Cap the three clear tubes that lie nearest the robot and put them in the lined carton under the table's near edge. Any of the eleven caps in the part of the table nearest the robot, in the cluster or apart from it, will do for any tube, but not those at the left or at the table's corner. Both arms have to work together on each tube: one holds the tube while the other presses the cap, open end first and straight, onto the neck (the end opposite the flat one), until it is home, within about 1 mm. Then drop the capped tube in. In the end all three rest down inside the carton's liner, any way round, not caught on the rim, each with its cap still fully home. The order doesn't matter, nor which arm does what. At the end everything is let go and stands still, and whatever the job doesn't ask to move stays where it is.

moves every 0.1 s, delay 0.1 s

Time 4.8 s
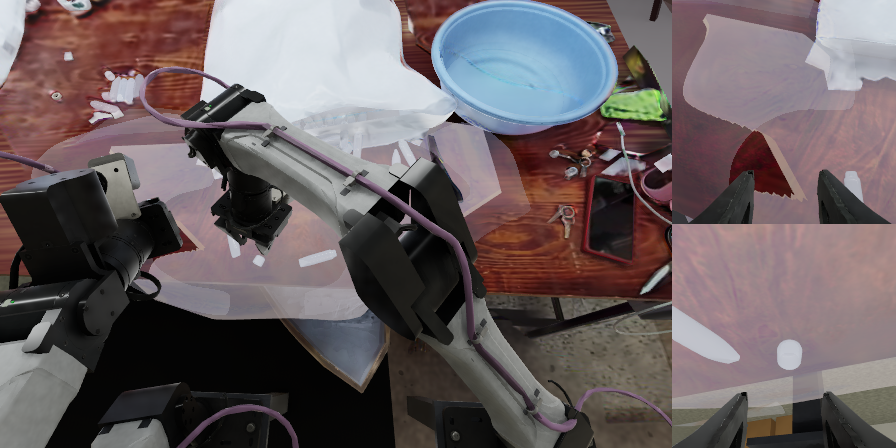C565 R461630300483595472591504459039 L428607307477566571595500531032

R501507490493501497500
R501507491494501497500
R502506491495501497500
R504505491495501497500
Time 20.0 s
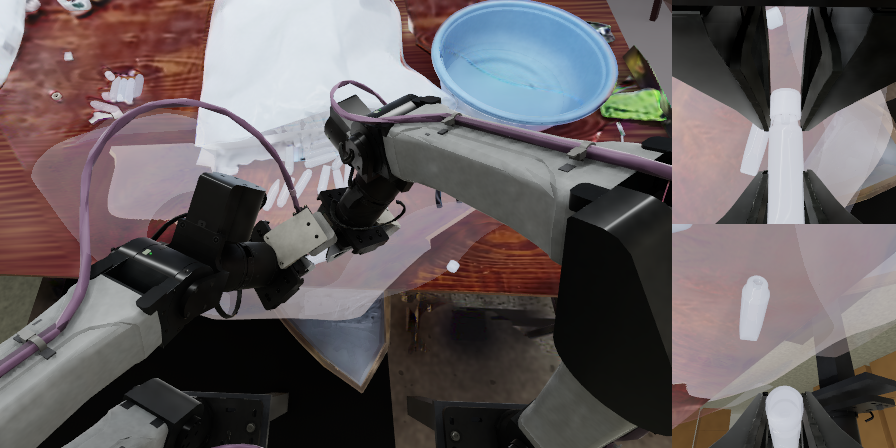C565 R492624295456585472552499414017 L485621291549582530553499415016

R497497498499499503490 L502498502
R497497498499499503490 L502498502
R497497497499499503490 L502498502
R496497497499499503490 L501498502
R496497497499499503490 L502498502
R497497497499499503490 L502498502
R497497497498499503490 L502498502
R497498497498499503490 L501499502
R497498497498499503490 L501499502
R497498497498499502490 L502499501
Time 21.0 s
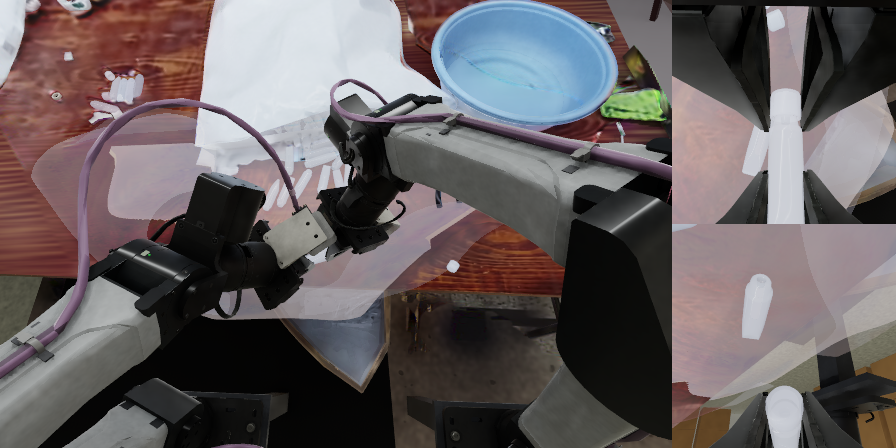C565 R492623296456585473552500415017 L485620292549582531553499415016

R497498497 L502499501
R497498497 L502499501
R497498497
R497498497
R494497495 L501499501
R492497494
R489496492
R489496492 L501499501
R490496492
R490496492
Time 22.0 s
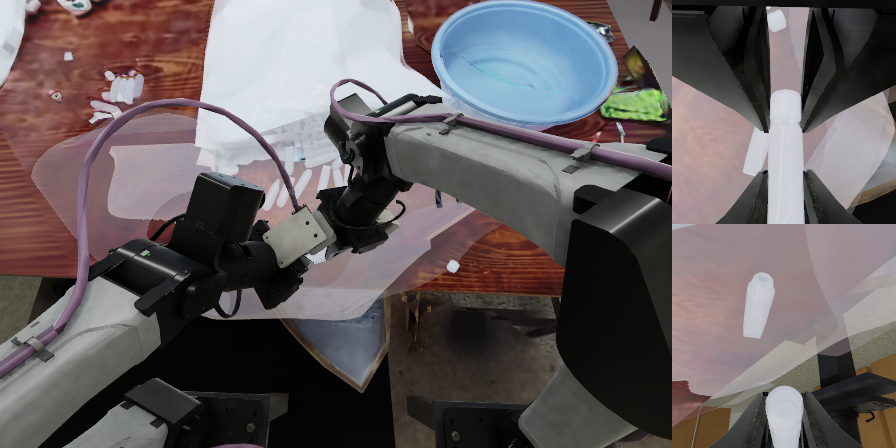C565 R491623296455585473552500415017 L485620292549582531554499416016

R491496492 L501499501
R491496492 L501499501
R491496492 L502499501
R491496493 L502499501
R491496493 L501499501
R492496493 L501499501
R494497494 L501499501
R497498496 L502499501
R499498497 L502499501
R498498497 L502499501
R498498497 L501499501
R498498497
R498498497
R498498497 L502499501
R498498497 L502499501
R498498497
R498498497 L501499501
R498498497
R498498497 L501499501
R498498497 L502499501
R498498497 L502499501
R498498497
R495498495 L501499501
R492497493
R490496492
R489496491 L502499501
R490496492
R490496492
R490496492 L501499501
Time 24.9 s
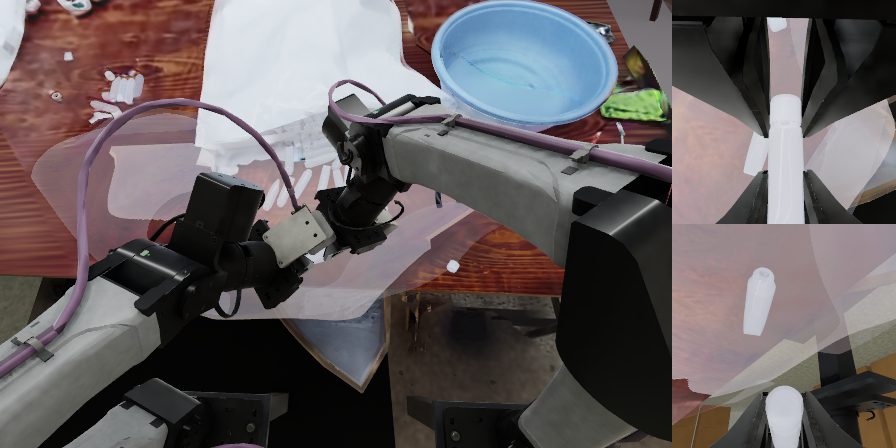C565 R491623295455585473552500415017 L485620292549582531554499416016

R490496492 L501499501
R491496492 L502499501
R491496492 L502499501
R492496493 L502499501
R492496493 L501499501
R494497494 L502499501
R497498496 L502499501
R499498497 L502499501
R500499497 L501499501
R500499497
R499499497
R499499497
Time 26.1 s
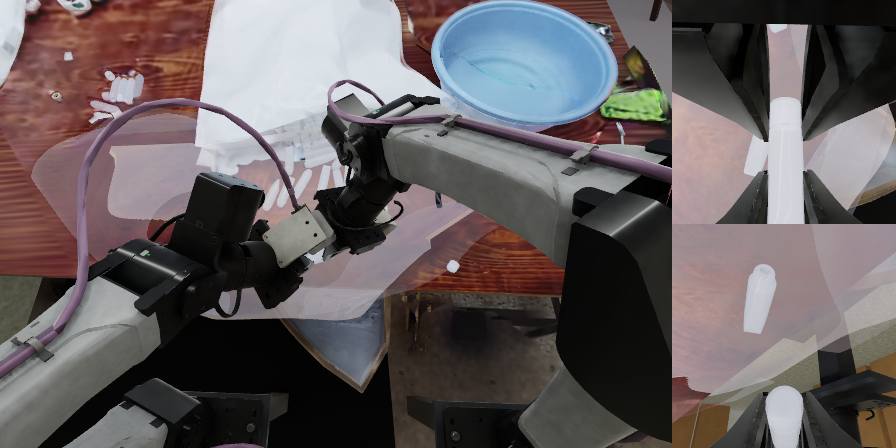C565 R491623295454585473553501415017 L485620292549581531554499416016

R499499497
R499499497
R499499497
R499499497
R499499497
R499499497
R499499497
R499499497
R499499497
R499499497
R499499497498500500518
R499499497498500500518
R502498499498500500515
R509500505 L497505493496501503490
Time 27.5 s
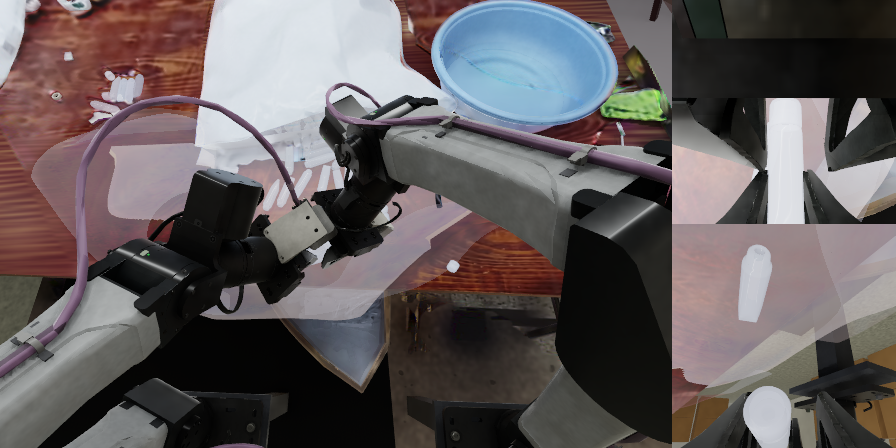C565 R489622294453583470553500415034 L486619294551579534554501416016

R515496509 L497505493496501503490
R521491513 L497505493496501503490
R527492519502497498492 L492505490496501503490
R532494522503494497492 L487506485496500504490
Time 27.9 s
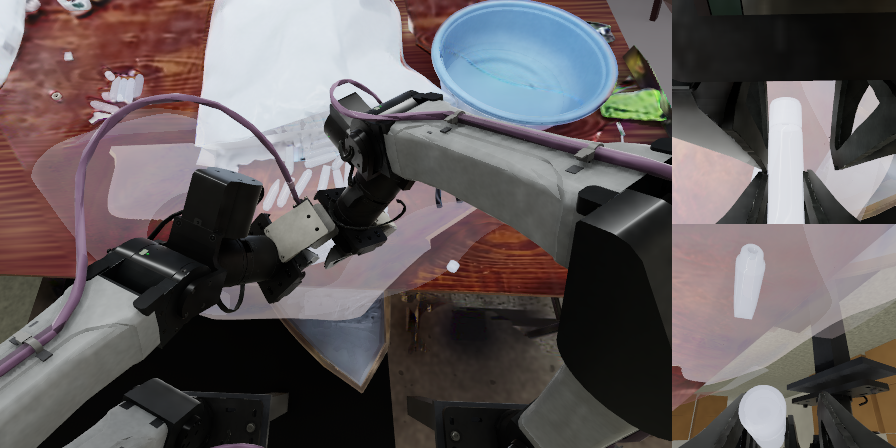C565 R491619294451581468554500416032 L487618294553578534553501415016

R533502521505489495495 L491510473494506504490
R533512518505484492500 L498514460492511503490
R530519515505481491500 L505522452489516503490
R530520515506480491500 L510528446487518503490
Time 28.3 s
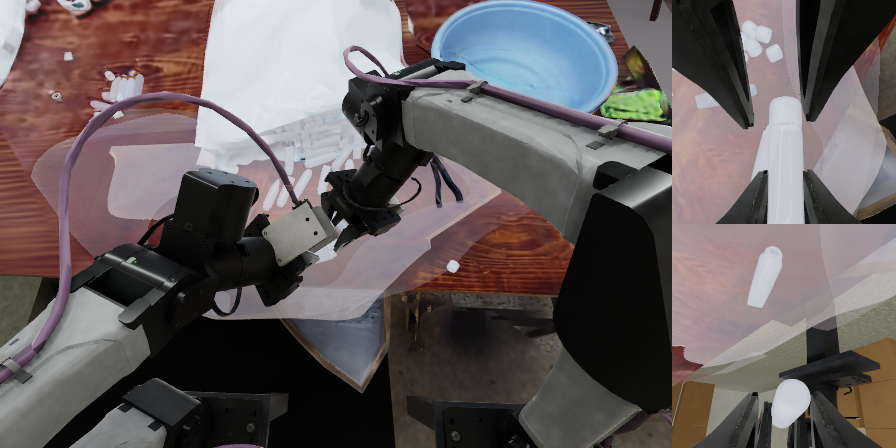C565 R495616296453579461564501423027 L488616291555576534548504412016

R530520522510479492500 L514532442485521503490
R528518531514479494500 L517534438484524502490
R524517539518479497500 L518538436483526502490
R520518546521478500500 L518543430480529502490
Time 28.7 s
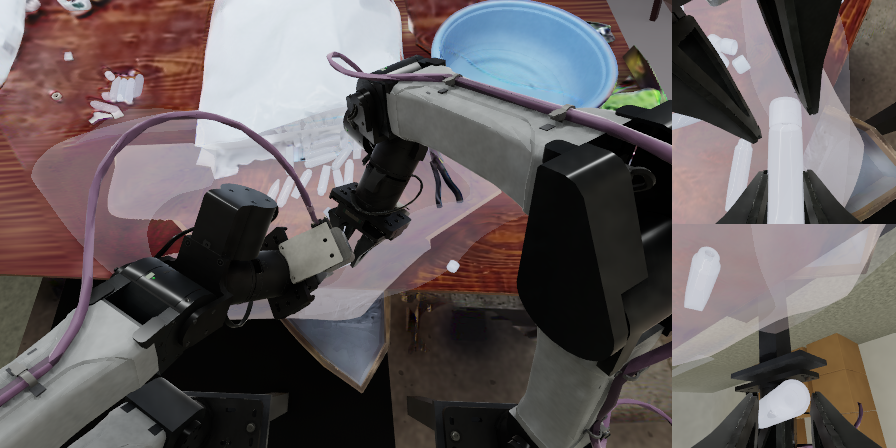C565 R501618290467578446578490439027 L495617288560574530537507408016

R513516549522484503500 L511541432478525503490
R505514551523490505500 L503537434477521504490
R502513553525489507500 L503540431476524503490
R514515534515486500500 L502538454483520502490
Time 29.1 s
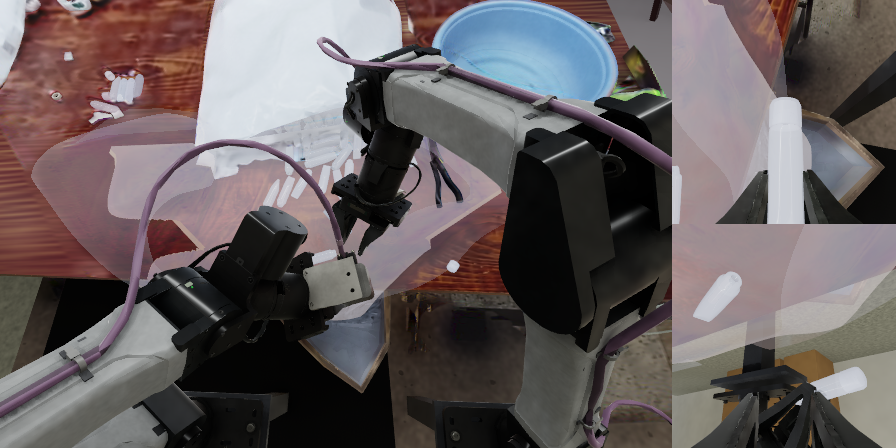C565 R500619299467582454586505449027 L501625274564576508517496401016

R522517523510482495500 L498539467488515503490
R526520520508480493500 L496534475491511503490
R530521516507479491500 L494520482495507502490
R532519514506478490500 L494513486496504502490
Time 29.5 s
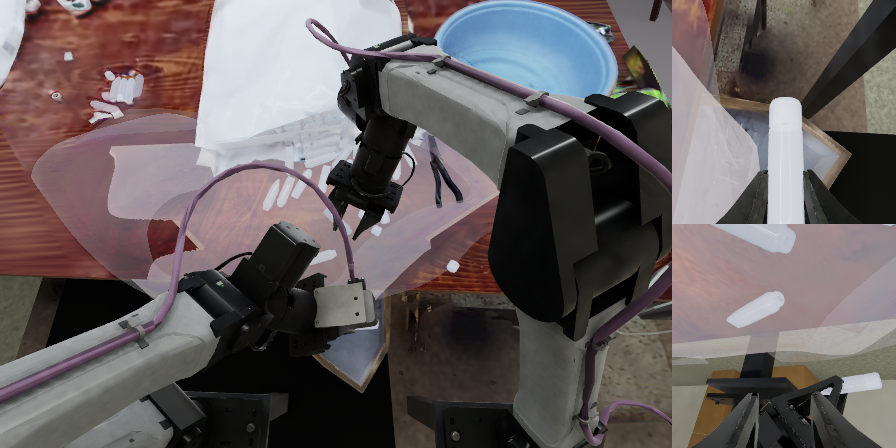C565 R500620303470584455592514464027 L502633270564576495506489401016

R532518514506477490500 L491512486496503503490
R531518513506477490500 L489513484494502505490
R531518512506477489500 L488514484494502506515
R532517512506476489500 L488514484493501506515
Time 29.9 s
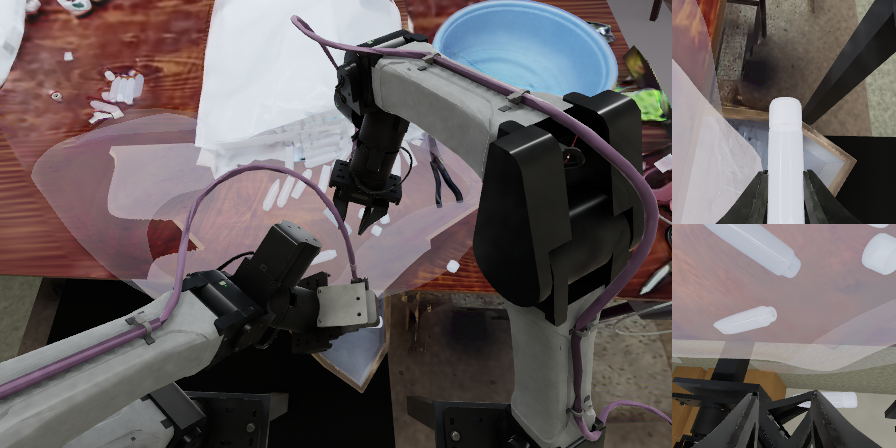C565 R502622305478586455597516482027 L503633270566575496504491400018

R531517512506476489500 L488513485493501506513
R529517511506475489500 L491510488495500505500
R529517510506475489500 L493496495497500503500
R528517511506475489500 L494485502
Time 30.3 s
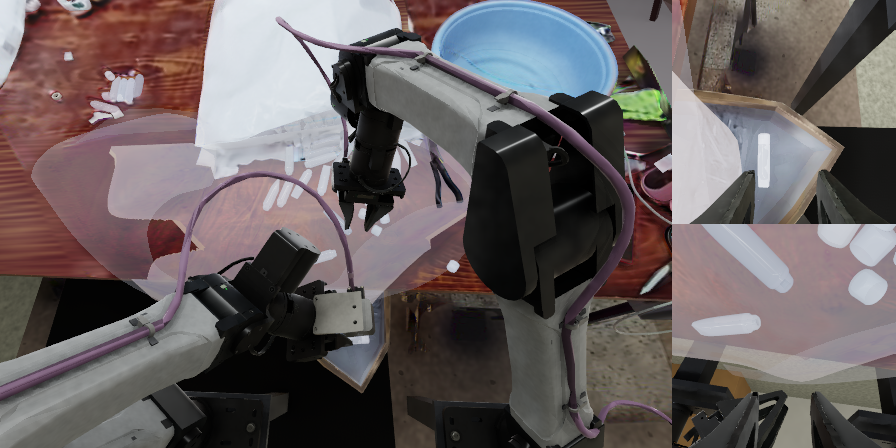C565 R504623306487589456599516503027 L500636266562578491503485401031

R528516512506476490500 L490477516501498499500
R528516513507476490500 L488472530504496497500
R528516513507476490500 L484478536505495496507
R527516513507475490500 L483484534505496496507
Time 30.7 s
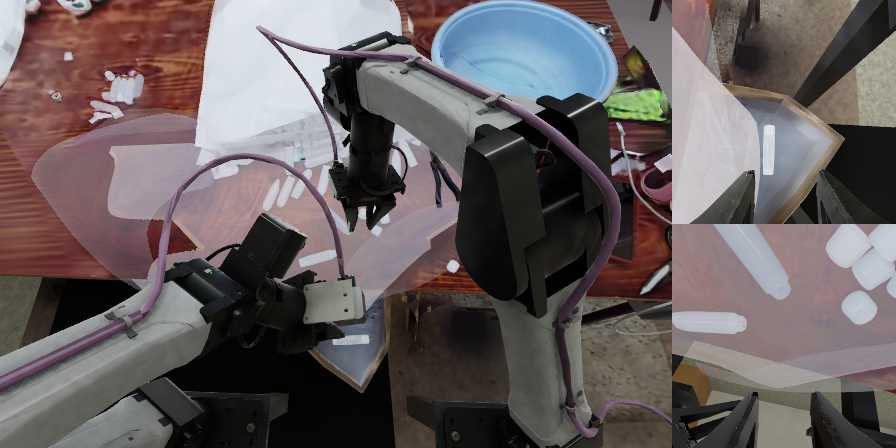C565 R506625306495591458596516524027 L496630273563578494508486401034

R526517513507475490500 L483489533505497496500
R526517514507475490500 L484492533505497496500
R525517514507476490500 L486494533506497495500
R526517514507476490500 L488495532506496495500
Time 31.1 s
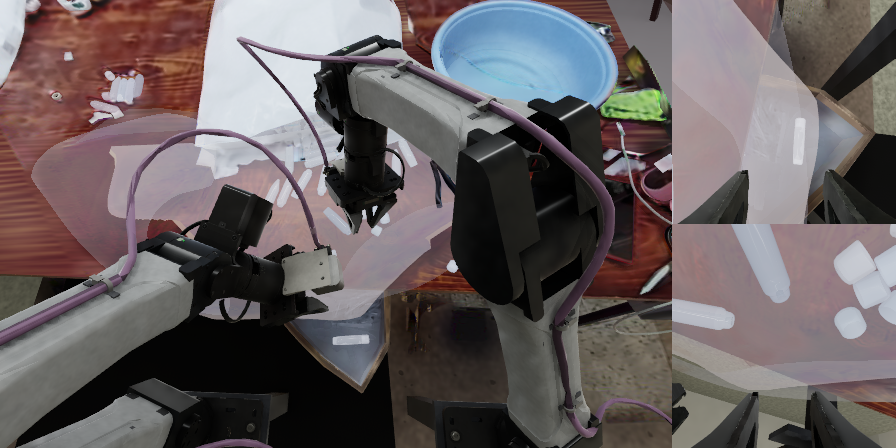C565 R507626307503593462589515544027 L490629282565576500514488402037

R525516514508476490500 L491495530507496495500
R525515514508476490500 L493495531508496495500
R523511515508482491500 L497493525508497495500
R522508516509482491500 L497494525508497495500
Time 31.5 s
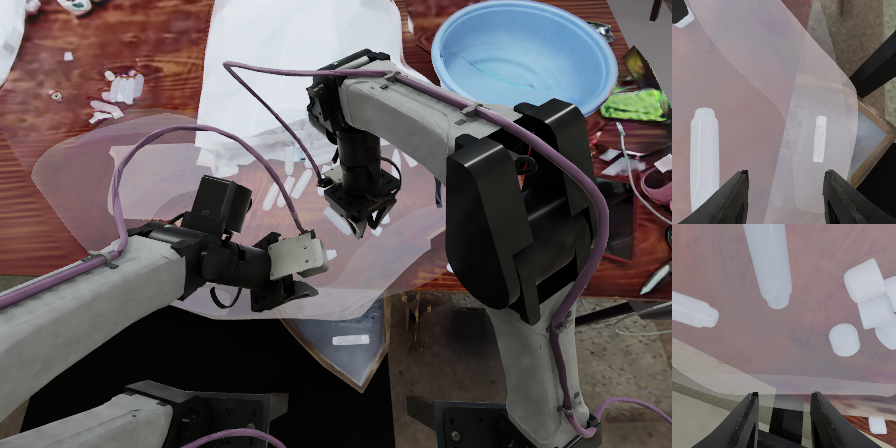C565 R508629306511593466578513561027 L486631288567574505519490402037

R522506517509482492500 L497494524507496495500
R521504516509484492500 L497496521506496496500
R520501517510484492500 L498497519506496496500
R520500517510484493500 L499497517506496496500
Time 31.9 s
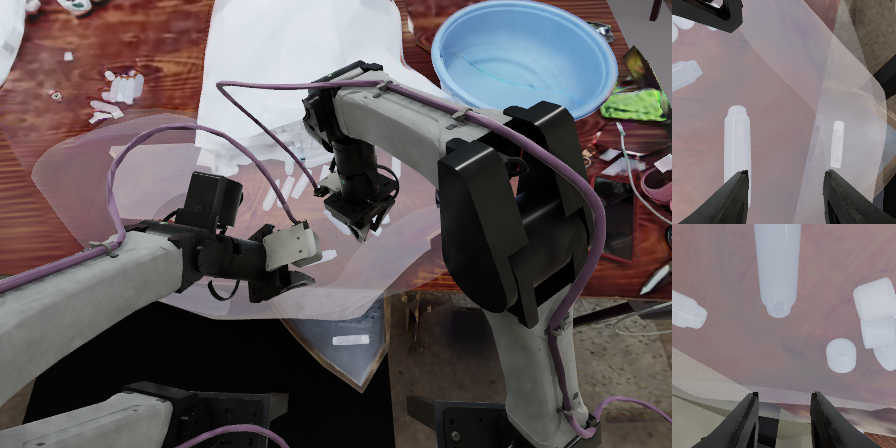C565 R509632307515594469570512571027 L485631292569572510521494402037

R520500517510484492500 L498499516505495497500
R520500517510485492500 L498502514504494497500
R520501517510485492500 L498503513504493496500
R520500517509488492500 L498502512503494496500
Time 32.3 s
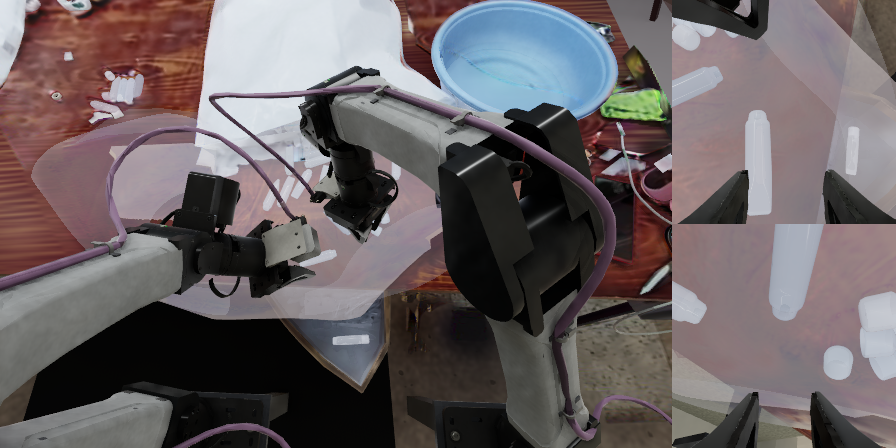C565 R509632307517595474560511579027 L485632295570570515524498403037

R519499517509491493500 L499501511503495497500
R519499517509493493500 L500499511503496497500
R519499516508495492500 L500498509502496498500
R518498516508496492500 L500498507501497498500
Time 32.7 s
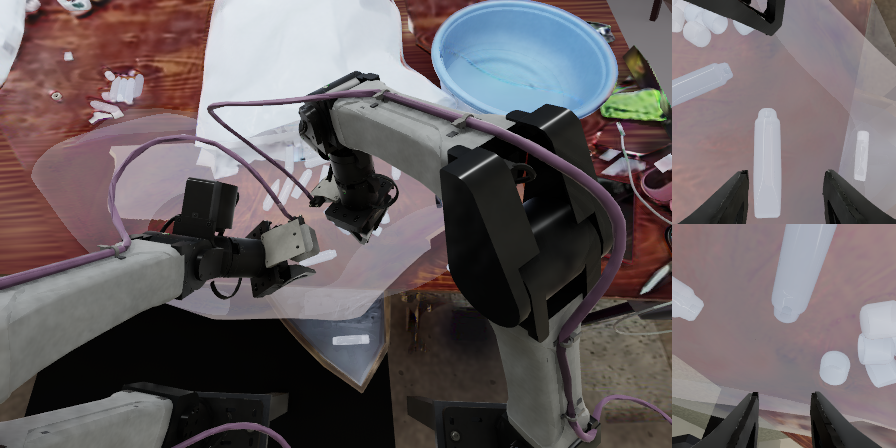C565 R510633307518595476556510583027 L485633296571568518526499404037

R518498516508497492500 L499497506501497498500
R518498516507497492500 L499498505
R518497515507497492500 L499498505
R517497514506498492500 L499498504
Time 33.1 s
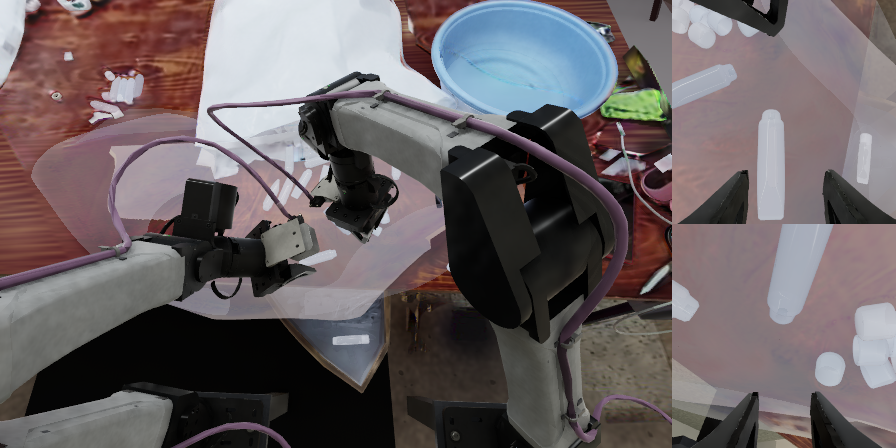C565 R510633308520596478554508584027 L485633297571567520528499404037

R514497512506499493500 L499499503
R511498509505499495500 L500499502
R508498507503500497500
R506499505
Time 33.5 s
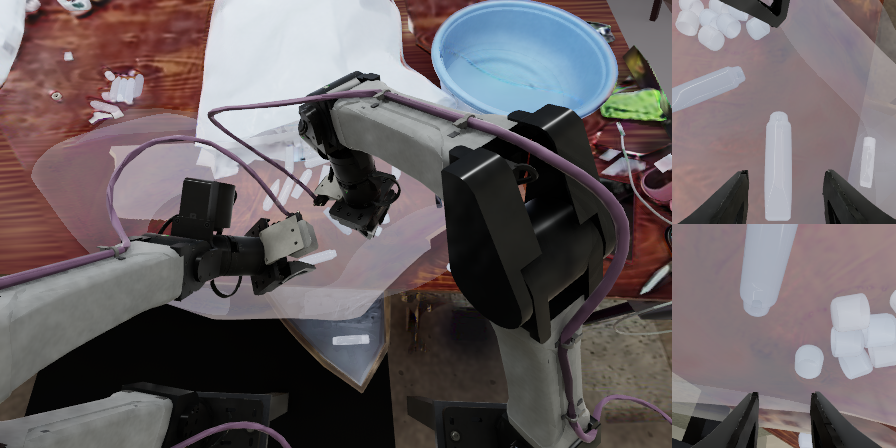C565 R513632310524595483553502585027 L485632297571567521529499404037

R504500502
hold
hold
R499501499
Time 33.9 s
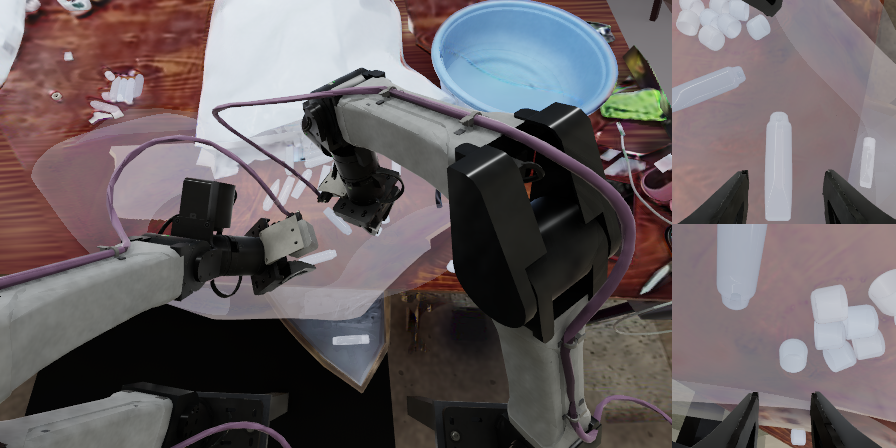C565 R514632311525595484553500585027 L485632297571567521529499404037

R499501499
R499501499
R499501499
R499501499
hold
R500508500 L501506502
R501515502 L503512505
R501522502 L504518505
R502528501 L504519506
R503528499 L503514505
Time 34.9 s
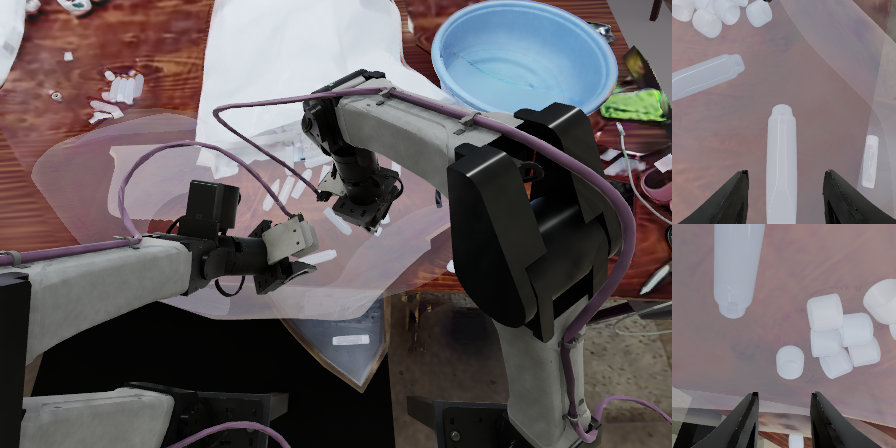C565 R514634312524596485553500585027 L485638298571567520529497404037

R503526498 L503509504
R503520498 L502503504503500501500
R503516498 L502501503
R503514498 L501502501
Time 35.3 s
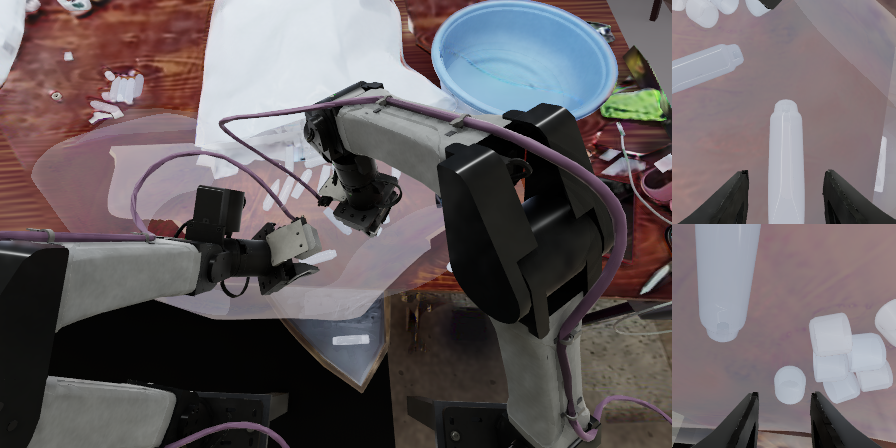C565 R514637312524596485553500585027 L486640299572567520529498404037

R503513498 L500502501
R504513497498500498500 L499502501
R503511497 L499502500
R502507498499500499483 L499502500500499501472
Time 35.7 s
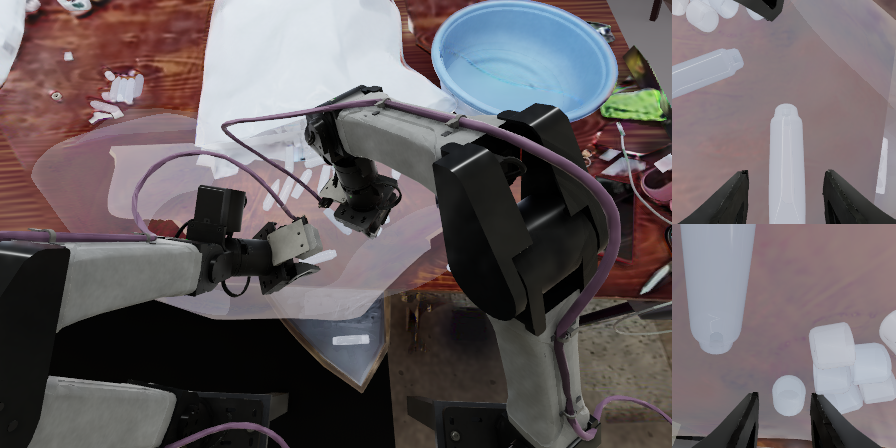C565 R514640311525595484553500585027 L486639299572567521529499404037

R500502500500500500483 L499502500500499501471
R500500500500500500491 L499502500500499501484
R500500500500500500494 L499502500500499501493
R500500500500500500494 L499502499500500501493
